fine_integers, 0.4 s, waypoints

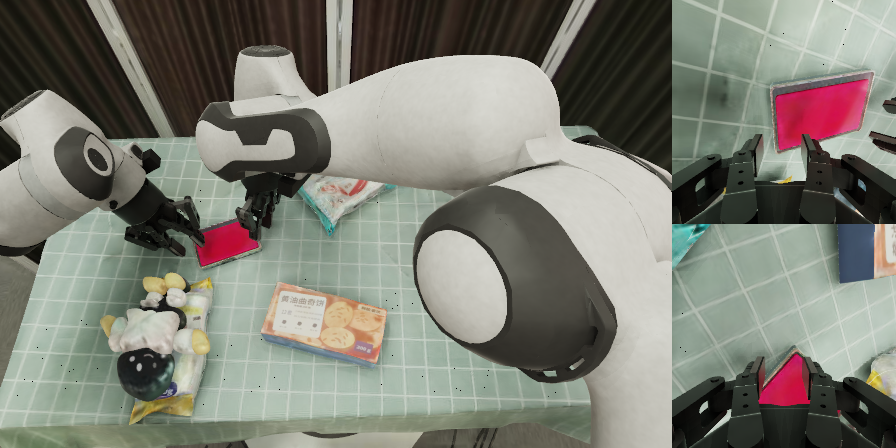R 513 162 44, -34 11 -94, -88 33 35, 34. L 466 290 49, -13 -41 -90, 36 -87 34, 35. Camera 133 -2 756, 48 3 -88, 6 -100 0
51323,16171,4428,16530,-23780,-4270,3426,46645,28993,4882,26954,4611,-2868,3481

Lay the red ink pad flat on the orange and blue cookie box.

51520,16562,3154,16540,-23784,-4294,3380,47016,28685,3591,26960,4598,-2764,3380
